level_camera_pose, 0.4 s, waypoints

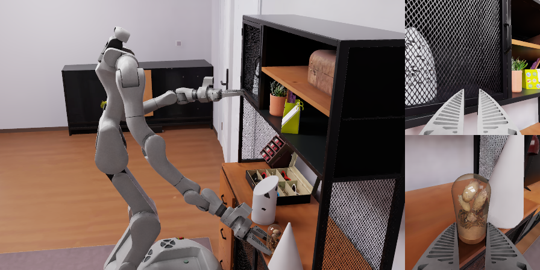R 285 1015 1414, 80 47 -37, -42 1 -91, 62. L 209 522 2093, 96 -11 -26, -26 -1 -96, 29. Base. Camera 1039, 0 34 94, 100 0 0
R571754603580547463458501409062 L552631773596489474474499404029 B500500500

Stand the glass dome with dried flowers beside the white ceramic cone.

R571755604580547463458501409022 L552631773596489474474500404030
